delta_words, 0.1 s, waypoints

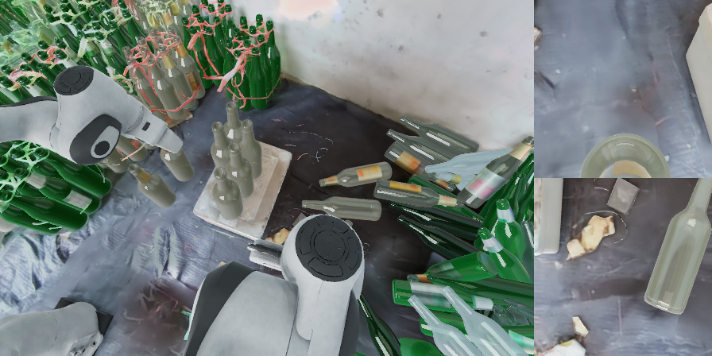R 69 542 39, 2 100 -1, 96 -2 -29, 78. L -307 599 396, 12 97 21, 87 0 -50, 28. Camera 866, 0 91 41, 100 0 0

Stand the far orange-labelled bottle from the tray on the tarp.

L left 1 down 19 near 1 tipaway 0 close 28
